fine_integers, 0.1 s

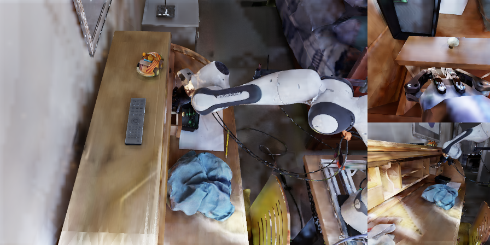R 784 -407 201, 64 -7 -77, 0 100 -9, 21. Camera 701 466 1209, 0 -62 -79, -100 -2 1
78370,-40745,20107,-389,24461,-1130,2111

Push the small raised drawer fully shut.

77801,-40596,20573,-398,24473,-1111,2223
